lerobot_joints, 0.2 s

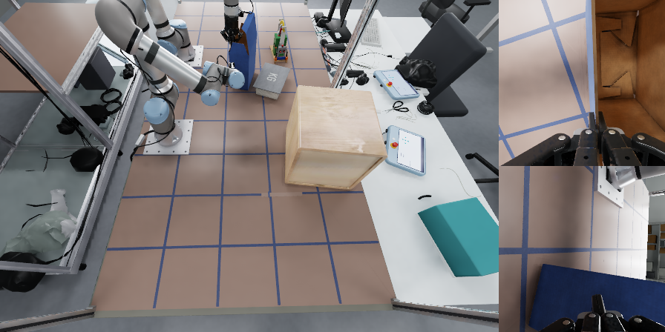R joints 86 -92 132 -113 -35 160, 362 -46 176, -11 84 -53, -7 53 85, 0. L joints -107 -83 -110 -77 87 -90, 364 106 245, -2 -3 -100, 95 -30 -1, 4. Camera 421 -1124 993, 3 49 -87, 100 -3 2
{"right_j1.pos": 85.7, "right_j2.pos": -92.0, "right_j3.pos": 132.1, "right_j4.pos": -112.6, "right_j5.pos": -34.6, "right_j6.pos": 159.6, "right_grip.pos": 0, "left_j1.pos": -107.2, "left_j2.pos": -83.4, "left_j3.pos": -109.9, "left_j4.pos": -77.2, "left_j5.pos": 87.4, "left_j6.pos": -89.7, "left_grip.pos": 5}

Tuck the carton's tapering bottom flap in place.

{"right_j1.pos": 85.7, "right_j2.pos": -92.0, "right_j3.pos": 132.1, "right_j4.pos": -112.6, "right_j5.pos": -34.6, "right_j6.pos": 159.6, "right_grip.pos": 0, "left_j1.pos": -107.2, "left_j2.pos": -83.6, "left_j3.pos": -110.4, "left_j4.pos": -76.6, "left_j5.pos": 87.4, "left_j6.pos": -89.7, "left_grip.pos": 0}
